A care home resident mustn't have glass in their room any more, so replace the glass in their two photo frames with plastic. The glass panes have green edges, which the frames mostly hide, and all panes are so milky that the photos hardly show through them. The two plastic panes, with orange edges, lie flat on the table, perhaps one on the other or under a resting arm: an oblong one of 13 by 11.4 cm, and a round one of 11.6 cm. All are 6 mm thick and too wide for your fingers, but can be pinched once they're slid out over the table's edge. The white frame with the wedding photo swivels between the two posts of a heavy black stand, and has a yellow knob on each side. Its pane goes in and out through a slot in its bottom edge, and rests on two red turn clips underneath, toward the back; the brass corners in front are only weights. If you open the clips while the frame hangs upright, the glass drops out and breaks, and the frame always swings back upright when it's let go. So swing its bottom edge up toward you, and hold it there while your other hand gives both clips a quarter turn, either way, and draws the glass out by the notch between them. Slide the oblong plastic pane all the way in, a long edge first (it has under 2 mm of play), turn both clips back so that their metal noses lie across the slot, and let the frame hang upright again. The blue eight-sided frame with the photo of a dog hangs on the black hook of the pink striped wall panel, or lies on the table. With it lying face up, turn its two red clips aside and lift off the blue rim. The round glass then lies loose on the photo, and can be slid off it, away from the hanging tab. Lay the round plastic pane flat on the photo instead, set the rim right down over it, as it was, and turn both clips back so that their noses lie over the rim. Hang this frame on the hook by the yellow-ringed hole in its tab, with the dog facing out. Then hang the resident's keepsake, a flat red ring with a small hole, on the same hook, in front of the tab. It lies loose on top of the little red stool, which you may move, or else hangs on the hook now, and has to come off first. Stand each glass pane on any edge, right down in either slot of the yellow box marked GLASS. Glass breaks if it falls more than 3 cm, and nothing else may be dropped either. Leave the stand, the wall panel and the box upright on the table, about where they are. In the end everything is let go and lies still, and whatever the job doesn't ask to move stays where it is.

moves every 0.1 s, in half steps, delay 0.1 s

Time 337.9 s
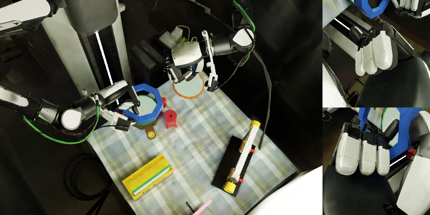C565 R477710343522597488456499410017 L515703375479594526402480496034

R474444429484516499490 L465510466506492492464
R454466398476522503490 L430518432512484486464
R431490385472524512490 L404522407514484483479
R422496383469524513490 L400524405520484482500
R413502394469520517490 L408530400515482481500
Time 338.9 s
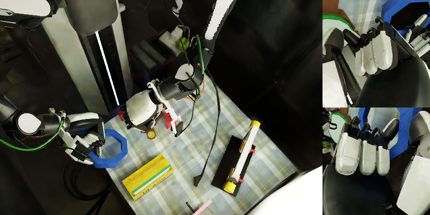C565 R445707306493586449447454429017 L486720341488591540409506458000

R490500493 L502556494
L503528495500496500500
L499512494
L498512499
L499516502
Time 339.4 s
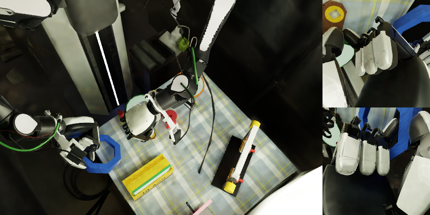C565 R444707305491585448447452430017 L487727340488591539410507456000

L502516501
L502510501
L501508503
L501506503
L501506503
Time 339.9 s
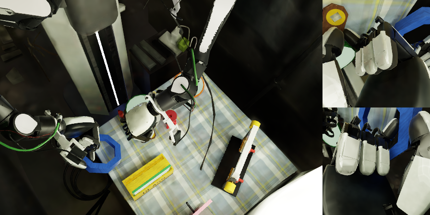C565 R444707305491585448447452430017 L487729340487591540410506456000

L501506503
L501506503
L501508503
L501506503
L501506503
L501506503
L501506503
L501506503
L501506503
L505492506498494499500
L511480512498488499500
L513482509498490499500
L512486501500494500500
L500490507
L492490519
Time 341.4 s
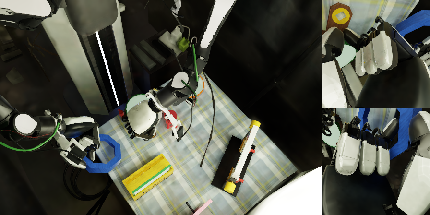C565 R444707305491585448447452430017 L488728342486591539413508451000

L487490525
L490492529
L488494531
L489494534
L488496535
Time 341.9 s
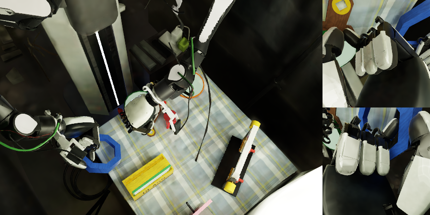C565 R444707305491585448447452430017 L486727347486592537414507450000

L488496535
L492496526
L495496514
L497498508
L498498506
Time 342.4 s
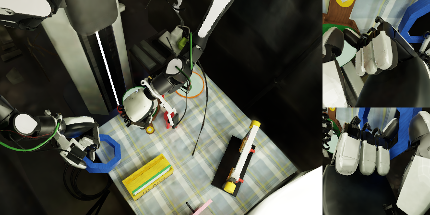C565 R444707305491585448447452430017 L485727351486592537414507450000

L498496506
L498496506
L498498506
L498498506
L498498506
L498496506
L498496506
L498498506
L499498504
L499498504
L495496511
L493496517
L494496515
L497496508
L498496503
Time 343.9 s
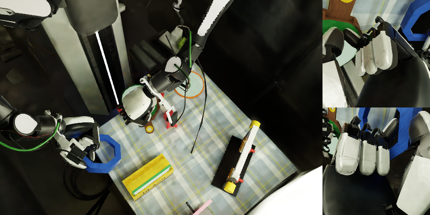C565 R444707305491585448447452430017 L484727353486591538414507450000

L499496502
L499496502
L499496502
L498496503
L499496502
L499496502
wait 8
L505466493500492507500
L509434487501484513500
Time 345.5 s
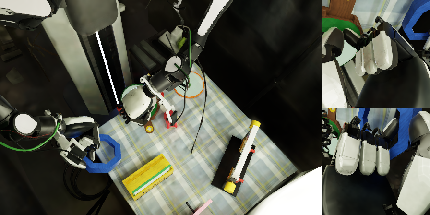C565 R444707305491585448447452430017 L484726354484591539414507450000

L518436498510470528500
L527458517517458539500
L527470535528448548500
L521470536529446549500
L509468540530448552516
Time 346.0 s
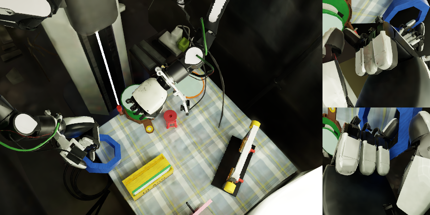C565 R444707305491585448447452430017 L486714357447575540432491427000

L501468544531450553516
L490468549535452555527
L483468549534454553523
L477470547534454553517
L474472545535452551511
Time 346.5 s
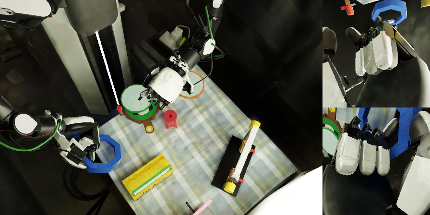C565 R444707305491585448447452430017 L484706369406528521476495403021

L476478542536450549508
L478484539538450548506
L482494536541448543505
L485500536540448540500
L489508536543448537500
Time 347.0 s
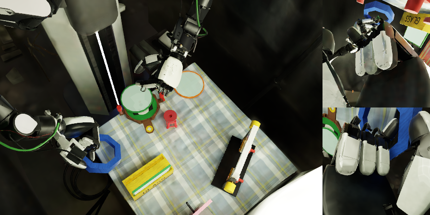C565 R444707305491585448447452430017 L480703377401492485513522403024

L493514539545448533500
L495522543546448532500
L495528545547448530500
L495534545547450530500
L494536547549450531500
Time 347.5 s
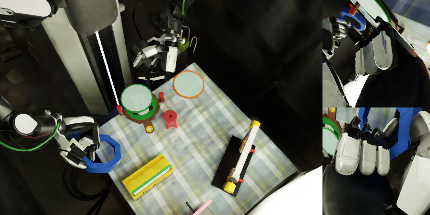C565 R444707305491585448447452430017 L480709387427484434542566437024

L490544542548452536500
L487548537546454539500
L478552519543460544500
L469556503539462549500
L458558466534466560500
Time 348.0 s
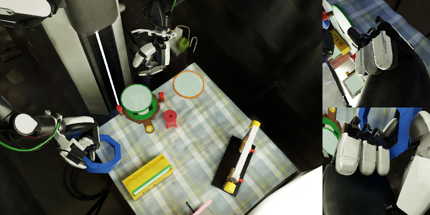C565 R444707305491585448447452430017 L477720393463496407528595485024

L453560438531468568500
L466536455517484543500
L481516485504498515500
L496506499
hold
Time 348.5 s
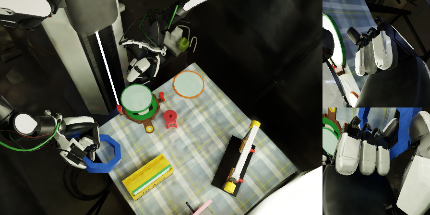C565 R444707305491585448447452430017 L471727385477499403500600499024

hold
hold
L510502485
L520500470
L529498462
L532500461
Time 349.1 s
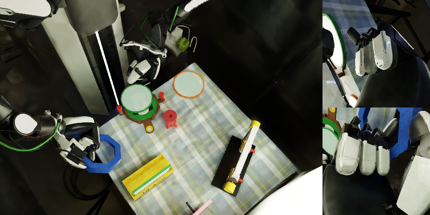C565 R444707305491585448447452430017 L473728382476500403499600500024

L520502478501498498474
L508500491503498499474
L500500500502498501486
hold
hold
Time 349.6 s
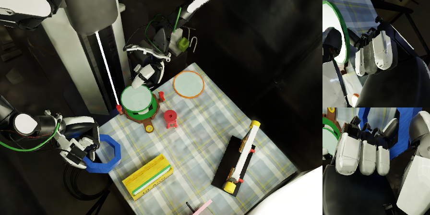C565 R444707305491585448447452430017 L476728379477500403499600501005

hold
L501476498
L501454498
L503440499
L502438501
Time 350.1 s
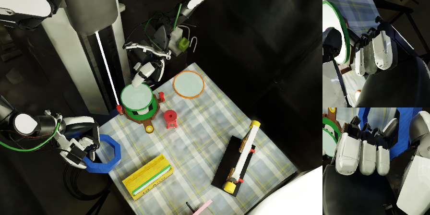C565 R444707305491585448447452430017 L476723379477501403500600501005

L502462501
L501484498
L500496500
hold
hold
